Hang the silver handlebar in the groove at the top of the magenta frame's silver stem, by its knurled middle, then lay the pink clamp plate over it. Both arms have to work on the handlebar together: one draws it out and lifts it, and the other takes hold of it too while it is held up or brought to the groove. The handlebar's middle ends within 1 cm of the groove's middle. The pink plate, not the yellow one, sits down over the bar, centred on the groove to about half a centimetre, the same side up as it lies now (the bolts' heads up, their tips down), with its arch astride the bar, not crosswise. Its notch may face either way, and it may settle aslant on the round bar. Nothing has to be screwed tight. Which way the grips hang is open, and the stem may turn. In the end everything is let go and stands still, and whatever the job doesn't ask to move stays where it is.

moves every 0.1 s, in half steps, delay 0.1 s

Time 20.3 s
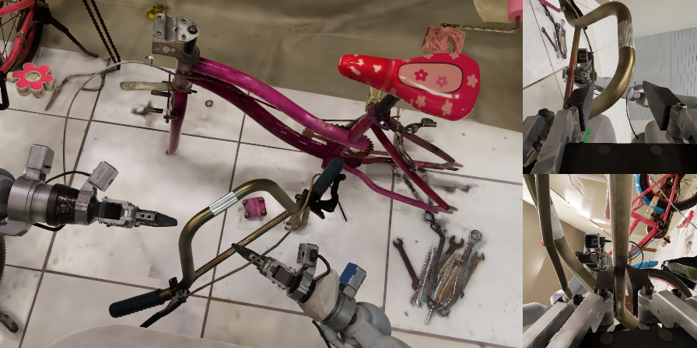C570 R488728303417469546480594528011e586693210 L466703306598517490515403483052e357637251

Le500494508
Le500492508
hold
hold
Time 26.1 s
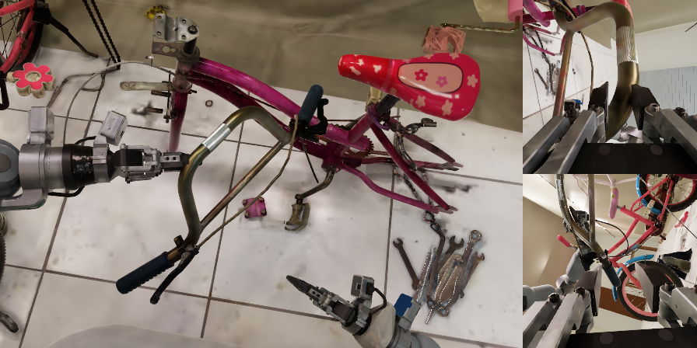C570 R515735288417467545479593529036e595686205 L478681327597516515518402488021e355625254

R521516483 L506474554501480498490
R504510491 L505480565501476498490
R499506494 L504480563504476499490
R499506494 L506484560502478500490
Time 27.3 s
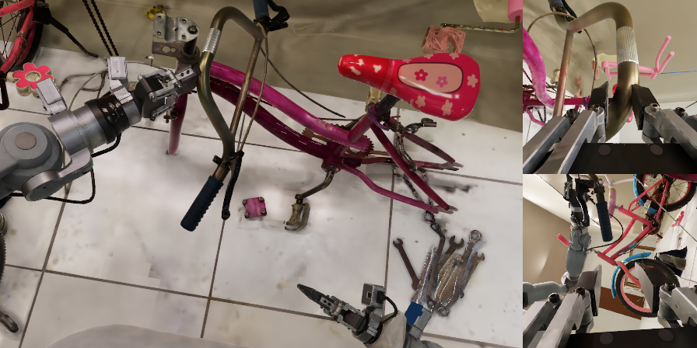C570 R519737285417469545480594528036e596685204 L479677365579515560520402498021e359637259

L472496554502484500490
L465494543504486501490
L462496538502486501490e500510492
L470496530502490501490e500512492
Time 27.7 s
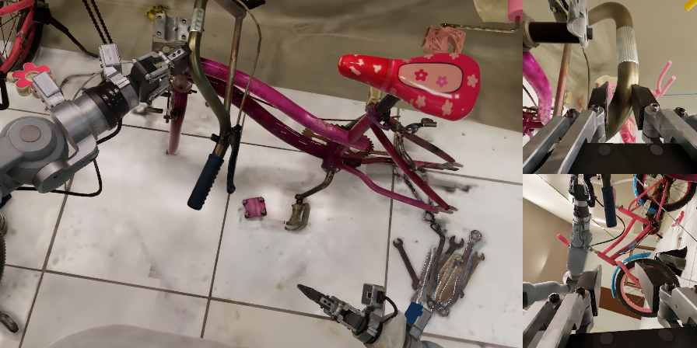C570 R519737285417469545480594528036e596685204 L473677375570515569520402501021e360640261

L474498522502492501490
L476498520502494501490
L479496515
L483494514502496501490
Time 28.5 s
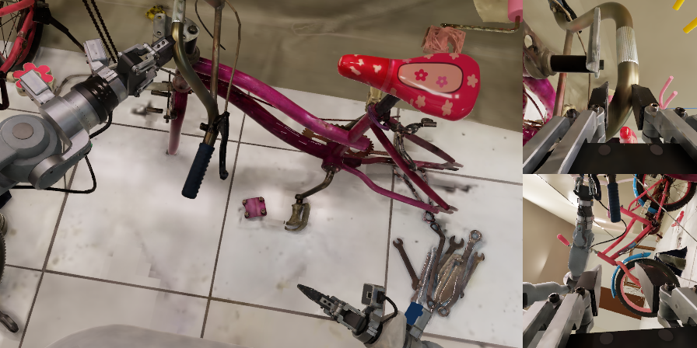C570 R519737285417469545480594528036e596685204 L467679380566515574520402502021e360641259

L492492508
L495492505
L497492505
L497492505
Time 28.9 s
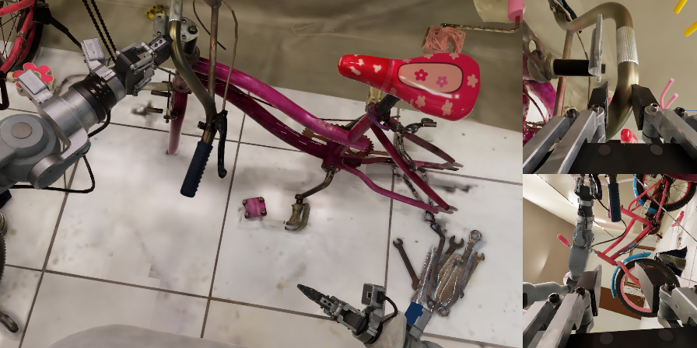C570 R519737285417469545480594528036e596685204 L466679380565516574520402503021e360640259

L497492505
L497494503
L499496502
hold
hold
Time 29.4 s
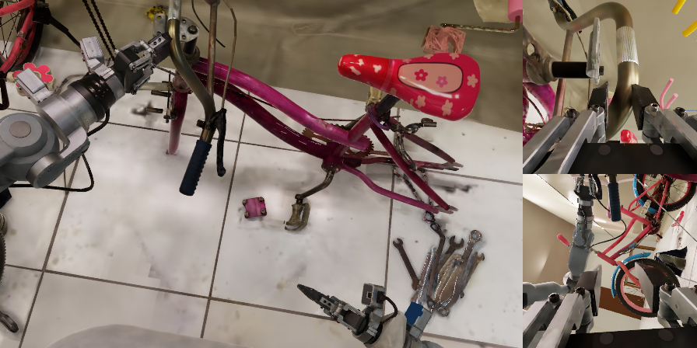C570 R519737285417469545480594528036e596685204 L466678381565515574521402502021e359640259

hold
L493504497501502498490
L488510494
L486518493501500498490
L490518492
L494520493
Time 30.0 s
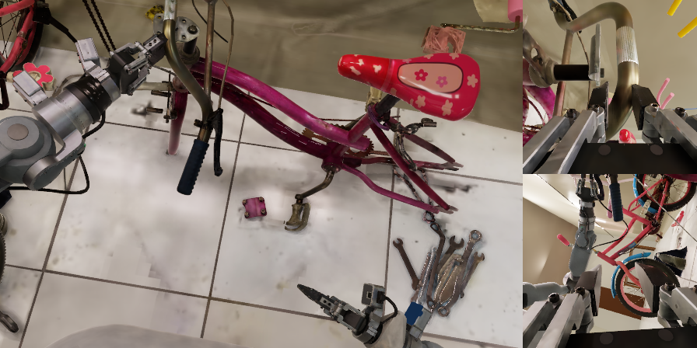C570 R519737285417469545480594528036e596685204 L464678380566512574519402499021e359640259

L495522495
L495522497
L499518494
L501512496
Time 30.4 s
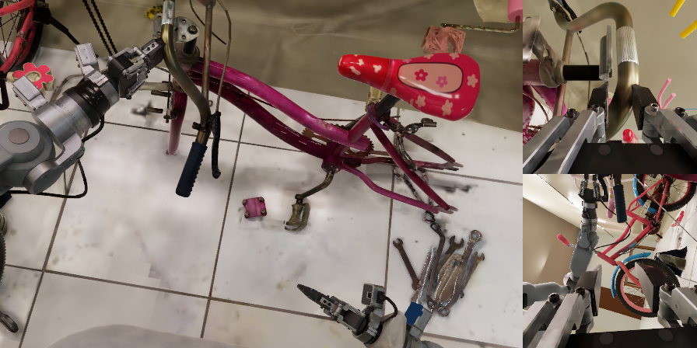C570 R519737285417469545480594528036e596685204 L462681380565512575519402499021e359640258

L501508496
L501508496
L501508496
L501508496
L501506498
L500504498
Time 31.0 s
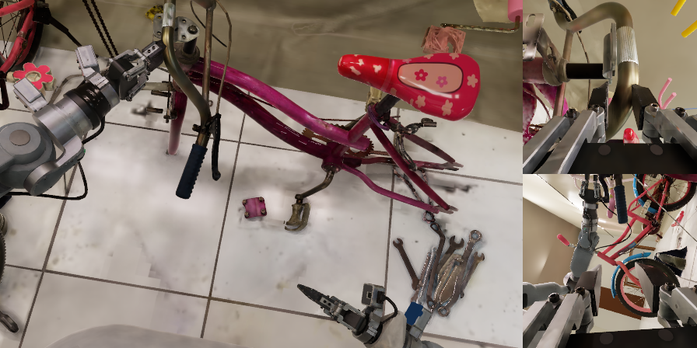C570 R519737285417469545480594528036e596685204 L463682380566512574519402500021e359641258

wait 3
L500502500500502500518
L500502500500502500518
L500504500500500500516
L498508499499500502506
L500508498
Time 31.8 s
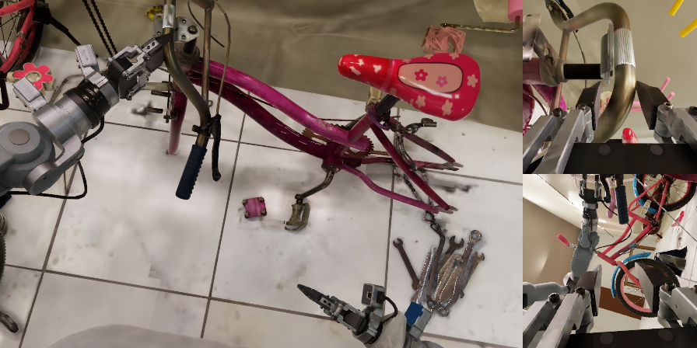C570 R519737285417469545480594528036e596685204 L463681380566512574518402499037e359641258

L501504498
hold
hold
L480498478
L461494456
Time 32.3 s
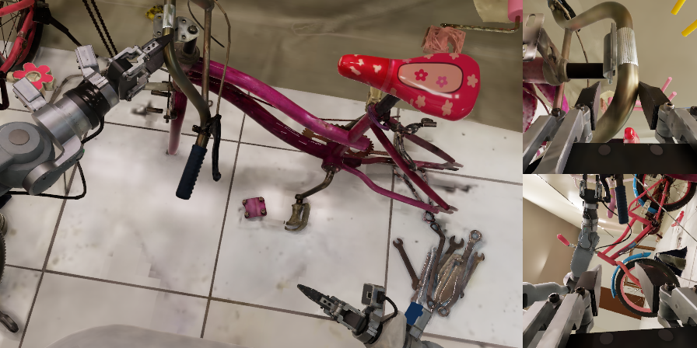C570 R519737285417469545480594528036e596685204 L462681379566512574519402499038e359639258

L469500464
L475518463499502504500
L465528455502502508500
L456538453502502510500
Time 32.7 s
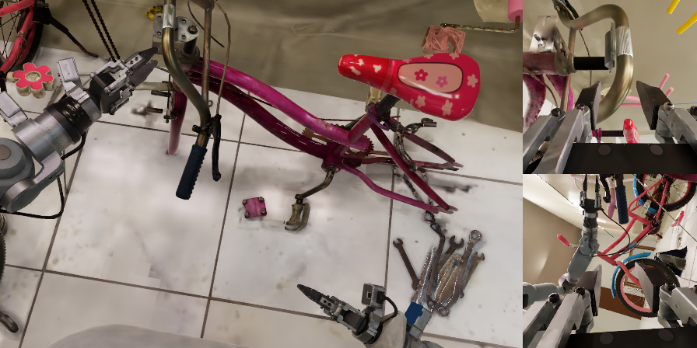C570 R519737285417469545480594528036e596685204 L455682372567512574520402498038e356629254

L470552462503504514500
L475566471504504518500
L476572475507504519500
L482552484503502514500
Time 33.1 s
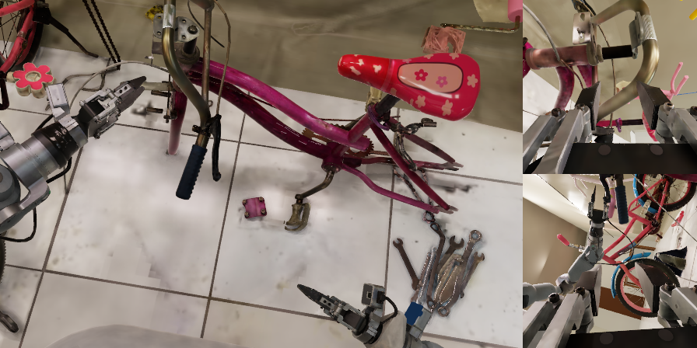C570 R519737285417469545480594528036e596685204 L449694363568517572532406492038e355625253

L483554488503502512540
L484562485506504517540
L481580482505504519538
L485554489503502514520
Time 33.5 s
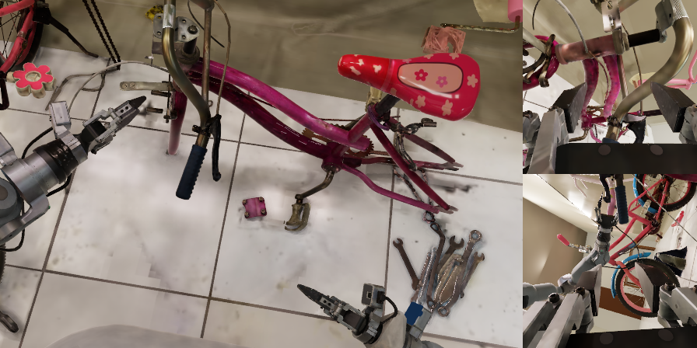C570 R519737285417469545480594528036e596685204 L447704361568521571540409488073e355628253

L483554490505502513509
L485564487508504517500
L481578482505504519500
L485554489503502514500
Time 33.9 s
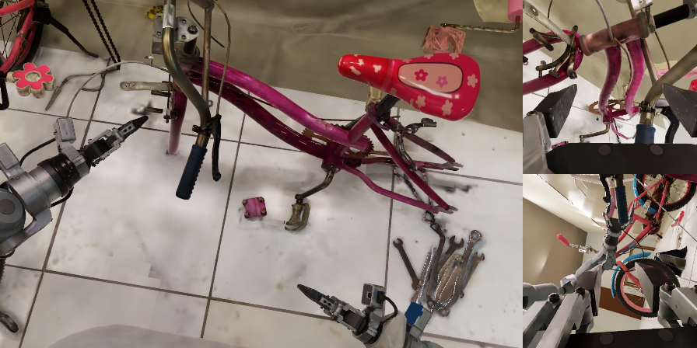C570 R519737285417469545480594528036e596685204 L445715358567525569550415483087e356633253

L485552489505502513500e506530488
L487564487506504517500e507538486
L480576484507502519500
L482550494505500513500
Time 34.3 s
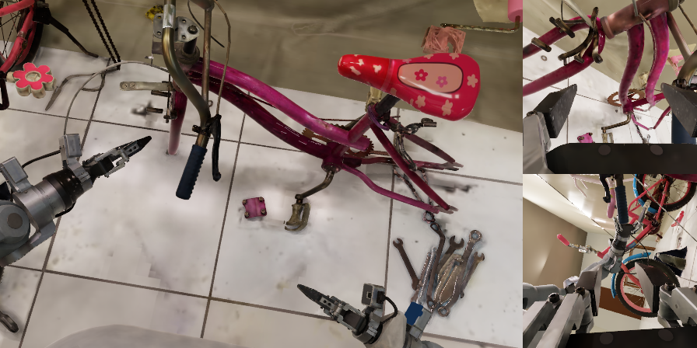C570 R519737285417469545480594528036e596685204 L443727355566530568558422478087e357639252

L493554489504500516500
L501562485507500521500
L508572480507500523500
L503548487505500513500
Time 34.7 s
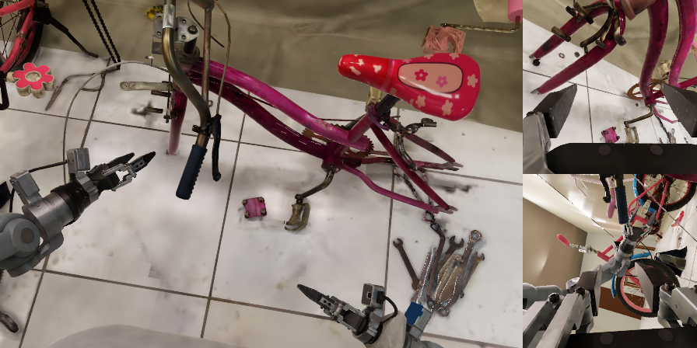C570 R519737285417469545480594528036e596685204 L442739352562535570568432474087e359645251

L514544489506498515500
L524554488507496523500
L540558478507496521500
L549548482509494521500
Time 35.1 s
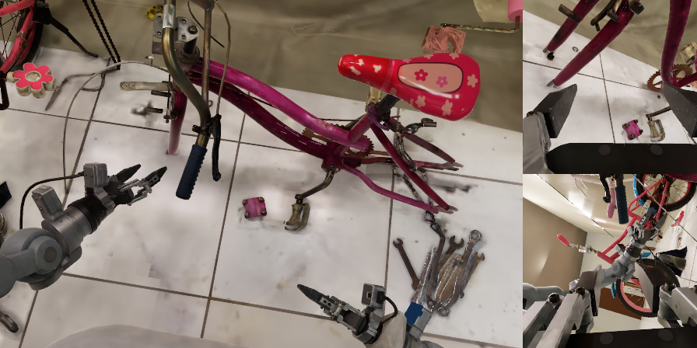C570 R519737285417469545480594528036e596685204 L446752349555541573579445472087e363654250

L554542485509490521500
L564536483507490519500e536566485
L564536483507490521500e541570484
L562534485509488521500
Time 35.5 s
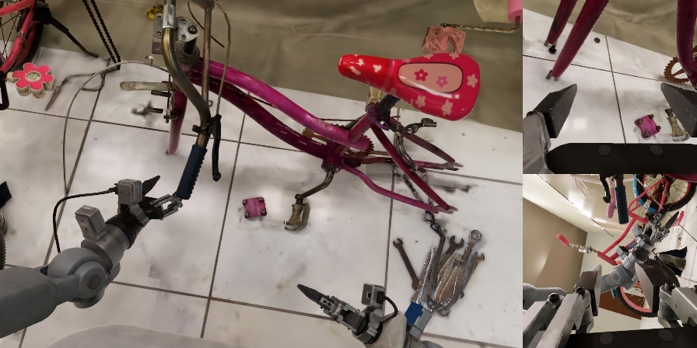C570 R519737285417469545480594528036e596685204 L457760346542544579589461475087e369666249

L564534485508490519500
L539522491504494509500
L535524492503494512500
L542532494507490521500
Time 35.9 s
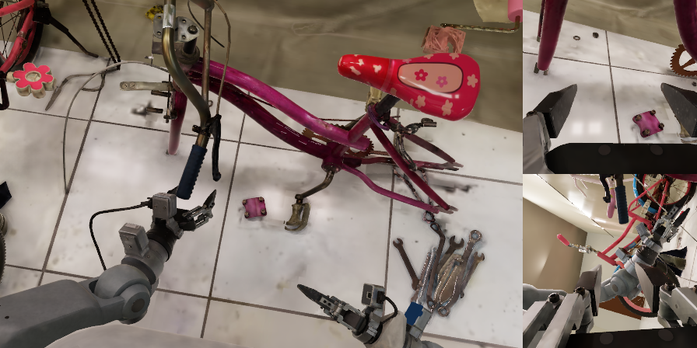C570 R519737285417469545480594528036e596685204 L466765344534545583593471478087e378676248

L568540482507490521500
L538528489505494511500
L533530492505494511500e552542486
L538536495506490517500e573552485
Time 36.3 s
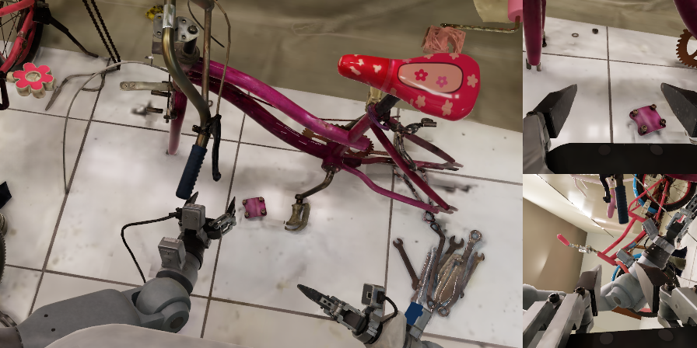C570 R519737285417469545480594528036e596685204 L476771342524544587597483482087e389687247

L559546482504490518500
L536536487503494514500
L533540492502494510500
L534544496504494509500
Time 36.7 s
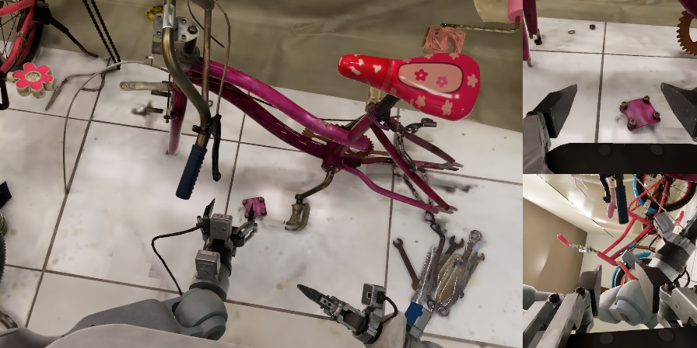C570 R519737285417469545480594528036e596685204 L485778340513542590599495488087e405696245

L543546490502496510500
L525542492502496510500
L518534496
L512528497
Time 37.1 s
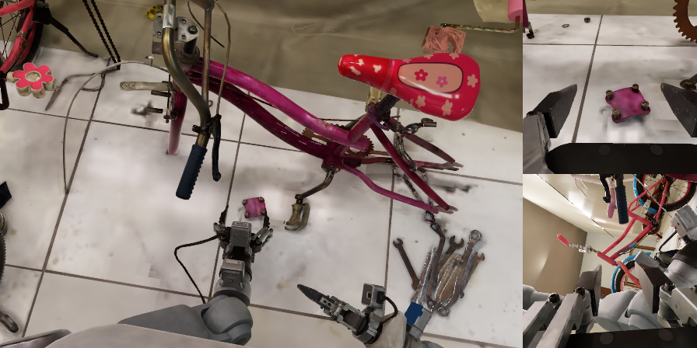C570 R519737285417469545480594528036e596685204 L493785338510541591599499490087e416700245

L508522500
L508518500
L508516500
L506514499
